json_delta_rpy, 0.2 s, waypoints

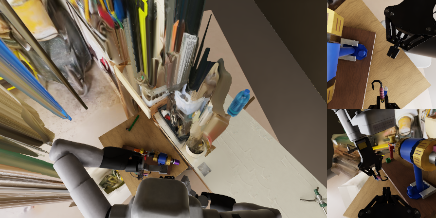R 201 25 44, 46 88 -13, 82 -47 -33, 0. L 223 137 23, -1 -3 -100, -100 -1 1, 10. Camera 37 12 1202, 47 2 -88, 5 -100 1

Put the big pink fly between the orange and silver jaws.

{"right": {"position": {"x": 0.9, "y": 0.9, "z": 0.7}}, "left": {"position": {"x": 14.2, "y": 15.8, "z": 35.0}, "rotation": {"roll": -2.2, "pitch": 0.2, "yaw": 0.4}, "grip": 0.00}}
